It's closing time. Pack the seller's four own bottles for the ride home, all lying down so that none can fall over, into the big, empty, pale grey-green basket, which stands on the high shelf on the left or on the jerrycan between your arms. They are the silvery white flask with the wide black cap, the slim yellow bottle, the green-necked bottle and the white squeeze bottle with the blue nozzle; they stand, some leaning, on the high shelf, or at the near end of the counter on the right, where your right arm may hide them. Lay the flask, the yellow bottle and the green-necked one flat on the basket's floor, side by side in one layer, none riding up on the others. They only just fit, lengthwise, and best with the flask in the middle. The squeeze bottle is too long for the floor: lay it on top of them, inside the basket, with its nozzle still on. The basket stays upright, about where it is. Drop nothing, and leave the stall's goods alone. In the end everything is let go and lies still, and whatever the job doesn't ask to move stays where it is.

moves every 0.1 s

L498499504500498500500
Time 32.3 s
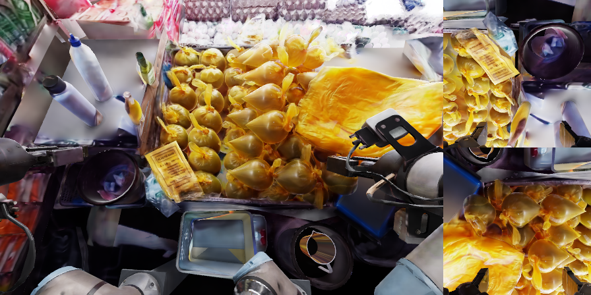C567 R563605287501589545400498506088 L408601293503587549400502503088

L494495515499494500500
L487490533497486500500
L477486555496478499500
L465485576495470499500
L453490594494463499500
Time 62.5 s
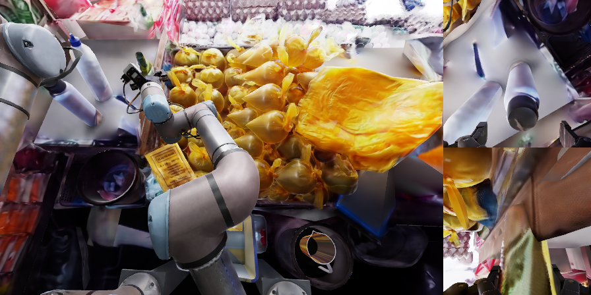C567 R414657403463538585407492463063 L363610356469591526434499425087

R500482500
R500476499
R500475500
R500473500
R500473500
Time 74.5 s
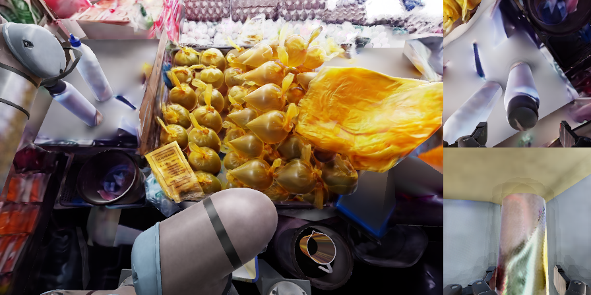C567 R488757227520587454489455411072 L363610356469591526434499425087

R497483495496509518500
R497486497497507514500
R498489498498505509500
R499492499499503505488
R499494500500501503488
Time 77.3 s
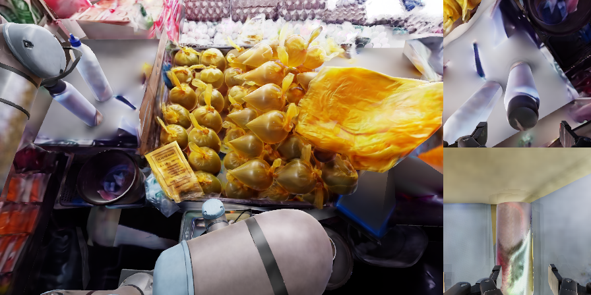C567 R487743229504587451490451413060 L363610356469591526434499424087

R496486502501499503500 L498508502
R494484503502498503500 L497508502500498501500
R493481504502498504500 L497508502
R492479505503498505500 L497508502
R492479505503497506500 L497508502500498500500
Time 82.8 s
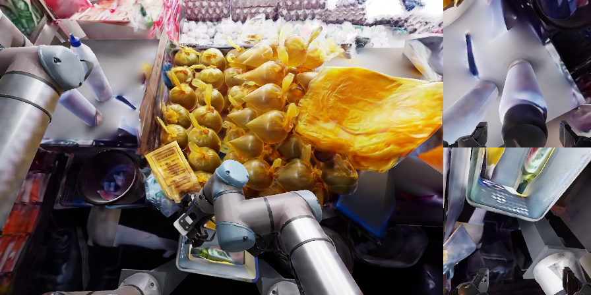C567 R458675252446574460535477409088 L358624359467591524438499421087

R492480510501501507500
R492479511501501507500
R492479511501501507500
R492479512501501507500
R492478512501501507500
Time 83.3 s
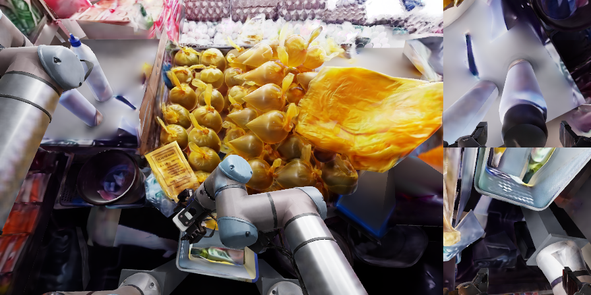C567 R456669255440571462536480409088 L358624359467591524438499421087

R492481510500501507500
R492480511500501507500 L500500500500499500460
R493480511501501507500 L500500500500499500460
R493480511501501507500 L500500500500499500460
R493479512501501507500 L500501501
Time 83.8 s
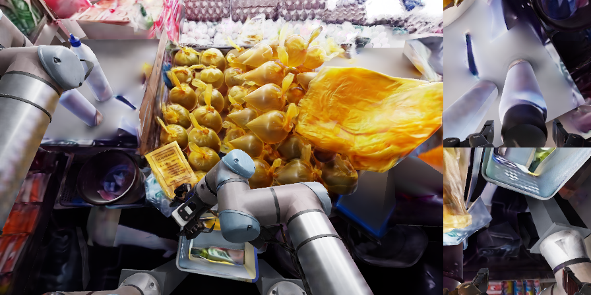C567 R454663258435566463536484408088 L358624359467591524439499421065

R493479512501501507500 L500500501499500501460
R493478512501501507500 L500500501500500501460
R493478512501501507500 L500500501500500500460
R493480511501501506500 L500500500500500500460
R494480511501501506500 L500500500500500500460
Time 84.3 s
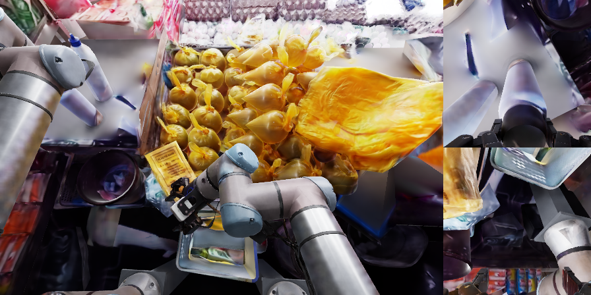C567 R452657261430562464536487408088 L358624360466591524439498421055

R494480512501501506500
R494479512501502506500
R494479513501502506500
R494479513501502506500
R494478513501502507500
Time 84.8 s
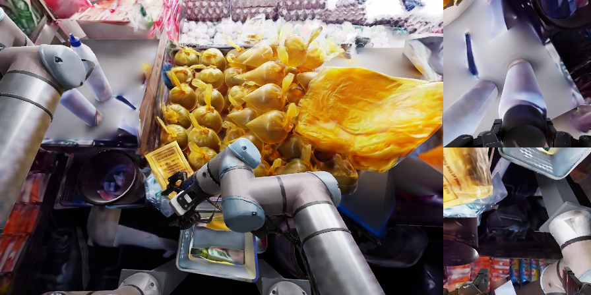C567 R450651265426558466535490407088 L358624360466591524439498421055

R494478513501502507500
R495480511501502506500
R495480512501502506500
R495480512501502506500
R495480512502502506500
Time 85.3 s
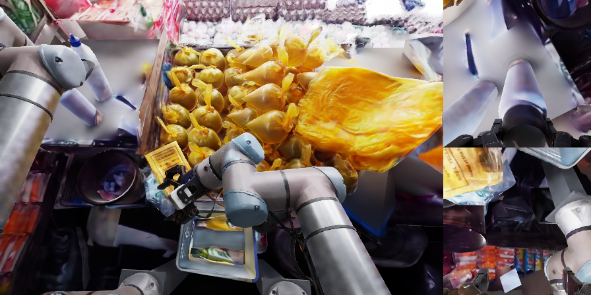C567 R448645268422553468534493406088 L358624360466591524439498421055

R495479513502502506500
R495479513502502506500
R496482511501502505500
R496482511501502506500
R496481511501502506500
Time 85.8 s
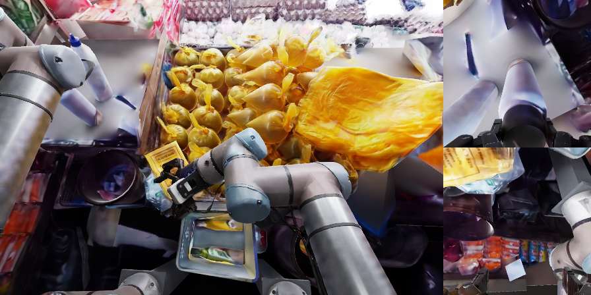C567 R447639272418549470532497405088 L358624360466591524439498421055

R496480512501502506500
R497483510501501505500
R497485509501501504500
R497487508501501504500
R498491506501501503500 L500494500
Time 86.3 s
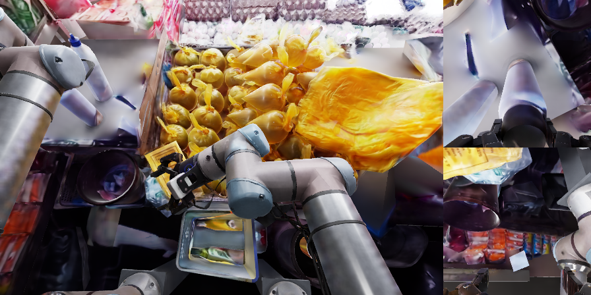C567 R446634275415545472531499405088 L358624360466591524439498421055

R499494505 L500489500
R499497503 L500485500
R500498502 L499483501
L499482501
L499482500
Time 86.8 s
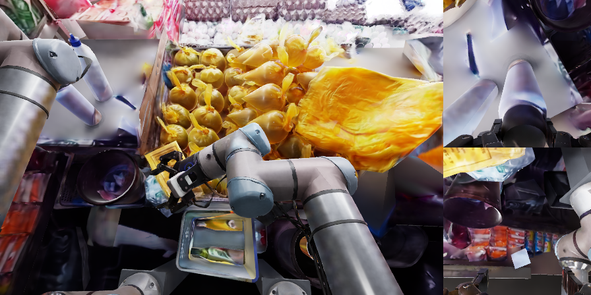C567 R446633275414544473530500405088 L358621360467591523439498421055

L499482500
L499483500
L499483500
L499484500
L499485500
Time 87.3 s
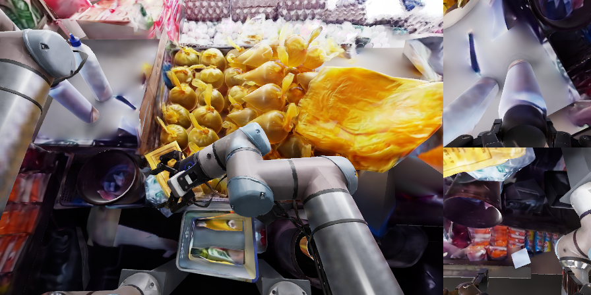C567 R446633276414544473530500405088 L358617360467591523439498421055

L499486500
L499487500
L499488500
L499489500
L499490500
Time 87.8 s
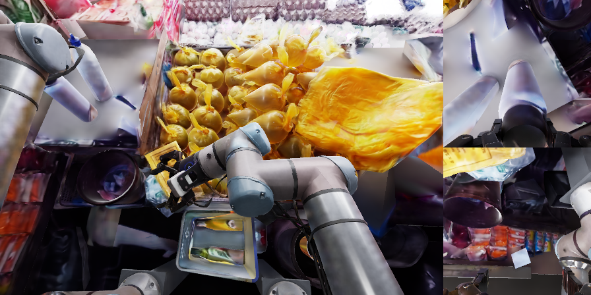C567 R446633276414544473530500405088 L358615360467591523439498421055

L499491500
L499492500
L499492500
L499492500
L499492500
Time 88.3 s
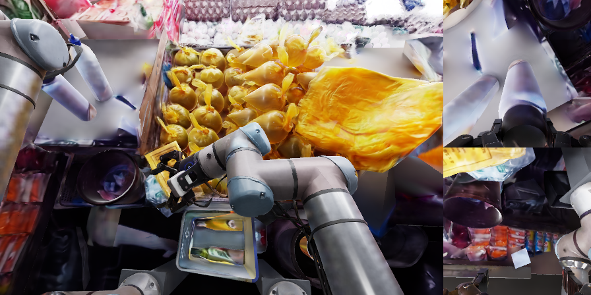C567 R446633276414544473530500405088 L358613360467591523439498421055

L499492500
L499492500
L499493500
L499493500
L499493500
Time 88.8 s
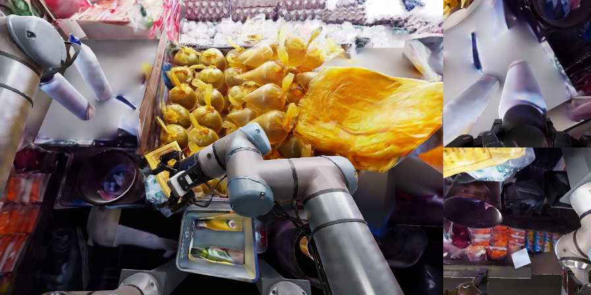C567 R446633276414544473530500405088 L358612359467591523439498421055

L499493500
L499493500
L499494500
L499495500
L499496500
